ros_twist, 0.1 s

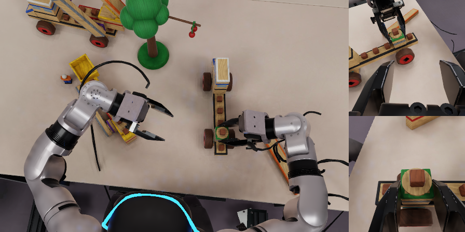R 270 -132 91, -7 87 -49, 100 8 1, 31. L 258 7 167, -22 -88 -42, -94 31 -14, 52. Camera 75 -31 917, 27 2 -96, 9 -100 0

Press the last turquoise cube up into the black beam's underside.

right_twist: {linear: {x: 0.003, y: -0.004, z: -0.001}, angular: {x: 0.00, y: 0.00, z: 0.00}}
right_gripper: {position: 0.000}
left_twist: {linear: {x: -0.008, y: 0.040, z: -0.001}, angular: {x: 0.48, y: -0.38, z: -0.37}}
left_gripper: {position: 0.054}
